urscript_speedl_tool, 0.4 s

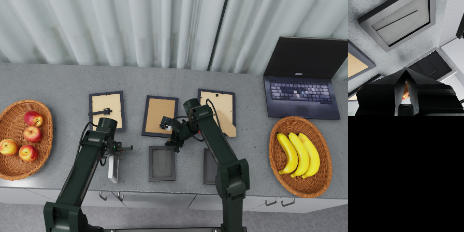R 12 1013 359, -64 74 -21, -22 -44 -87, 0. L -204 1025 322, 1 99 16, -100 2 -5, 16. Camera 1135, 3 90 43, 100 -4 0

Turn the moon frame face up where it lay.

speedl(in_tool([0.004, -0.004, -0.010, 0.00, 0.00, 0.00]), a=5) # right
rq_move(255) # right
speedl(in_tool([0.012, 0.022, 0.041, -1.34, 0.01, 0.23]), a=5) # left
rq_move(255) # left
